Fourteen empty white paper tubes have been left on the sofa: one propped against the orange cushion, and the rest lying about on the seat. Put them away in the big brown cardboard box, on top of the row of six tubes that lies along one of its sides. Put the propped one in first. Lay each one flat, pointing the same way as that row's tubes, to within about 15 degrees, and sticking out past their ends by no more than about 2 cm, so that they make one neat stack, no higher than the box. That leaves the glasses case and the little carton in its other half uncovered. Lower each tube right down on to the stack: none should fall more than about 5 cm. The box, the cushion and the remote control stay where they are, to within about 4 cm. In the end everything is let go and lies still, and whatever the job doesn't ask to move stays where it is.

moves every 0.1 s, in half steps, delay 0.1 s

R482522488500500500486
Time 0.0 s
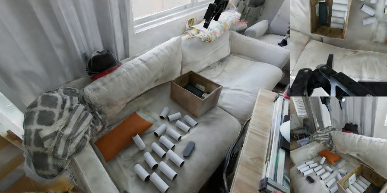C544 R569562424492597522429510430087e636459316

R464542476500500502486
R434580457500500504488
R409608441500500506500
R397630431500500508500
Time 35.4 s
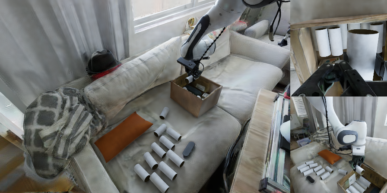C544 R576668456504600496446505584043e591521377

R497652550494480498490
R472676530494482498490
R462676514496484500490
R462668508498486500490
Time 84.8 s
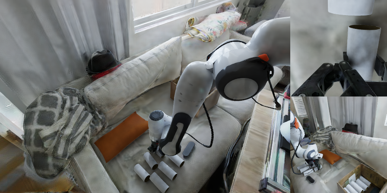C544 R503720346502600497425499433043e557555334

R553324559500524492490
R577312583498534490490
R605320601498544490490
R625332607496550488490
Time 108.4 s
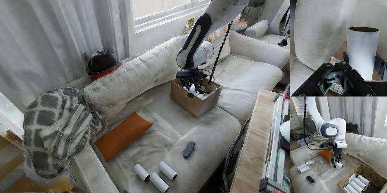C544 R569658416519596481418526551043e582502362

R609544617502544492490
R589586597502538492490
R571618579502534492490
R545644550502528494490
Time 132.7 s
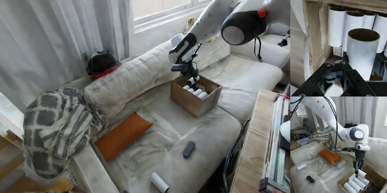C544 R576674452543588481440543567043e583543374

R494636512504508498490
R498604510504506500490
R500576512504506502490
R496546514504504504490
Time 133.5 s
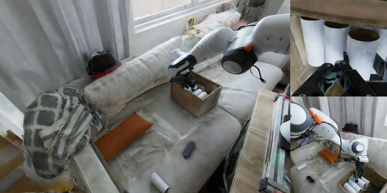C544 R576693453543588480442544569043e591568375

R502508508
R504508508
R504506508
R500502504
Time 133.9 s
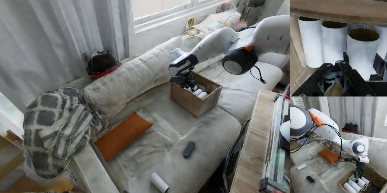C544 R577694453542589480443543570043e593569375

hold
R496498498
R498498498
hold
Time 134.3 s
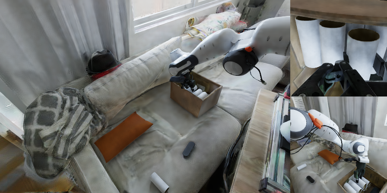C544 R576694454542589481443542570043e594570375

hold
hold
R500498498500500498514
R500498498500500498510
R494478500500500498510
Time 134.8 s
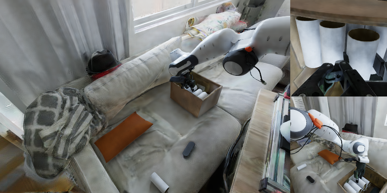C544 R576694454542588480443543570048e593570375

R486460504
R476426500500498500500
R470396494500496500500
R468380474498492502500
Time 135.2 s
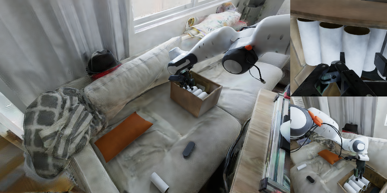C544 R572688455542589482442542570053e590564375

R468374456498486504500e428298485
R469382424496480506500e430286469
R469392394494478508500
R463408356492472510512
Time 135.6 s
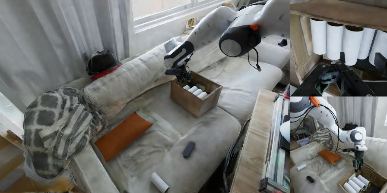C544 R563671451542590487435539565054e580541371

R462420330492468512512
R456436308492460514510
R456446296492456516500
R454456292492452516500
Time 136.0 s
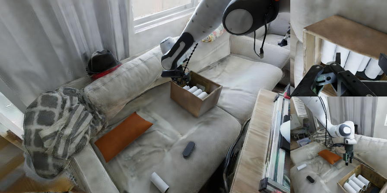C544 R551665427539592493422537551066e573521360

R454462296492450518500
R454470302492446520500
R456476310492446520500
R456482316492444520500
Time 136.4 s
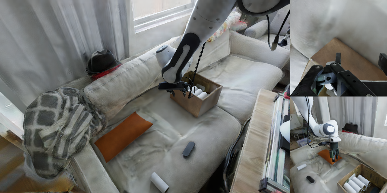C544 R541663402533594499410532531066e569509349

R454486320492444520500
R452490322490442520500
R452494326490442520500
R450498330490442518500
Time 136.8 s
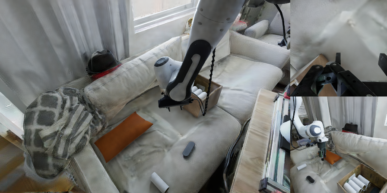C544 R530665374524597503403524502066e567504339

R450502332490444518500
R448508335490444518500
R448512337490444516500
R448524341490446516500
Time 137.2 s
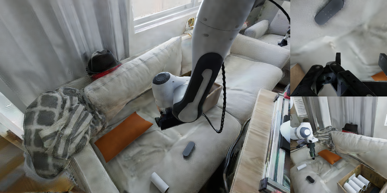C544 R520667347516599503405516474066e564503330

R446536343490448514500
R446556347488452514500
R440570351490454514500
R439594363490458512500e455596442
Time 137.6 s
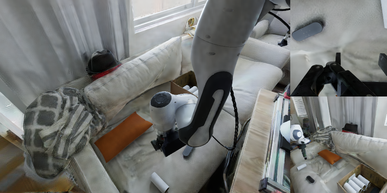C544 R512672320510600500414508450066e560509321

R439612371490460512500
R445626393492466510500
R453632412492472510500
R463620448496480508500
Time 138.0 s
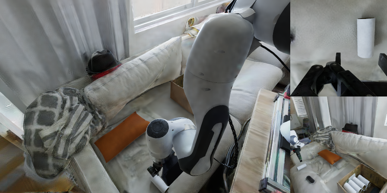C544 R505689300507600497425503434066e554524313

R472604472496486508500
R476570492498492506500
R480538500498494506500
R482516504498496506500
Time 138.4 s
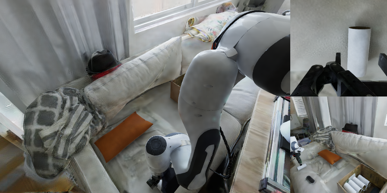C544 R504699297506600497427502432066e552534311

R486504504500496506500
R490500504
R494502504
R498502504
